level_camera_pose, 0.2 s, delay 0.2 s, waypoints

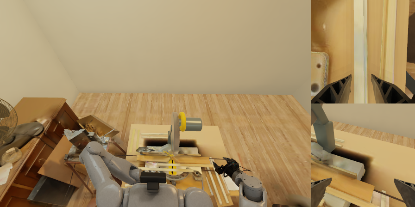R 403 940 316, -23 60 77, 95 -2 30, 78. L -100 1221 231, 24 97 1, 4 0 -100, 24. Camera 1239, -1 75 66, 100 2 0
R601735329477560577595498530078 L475805308524597501504500400024

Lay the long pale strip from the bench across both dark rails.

L476797307525597500504499400024
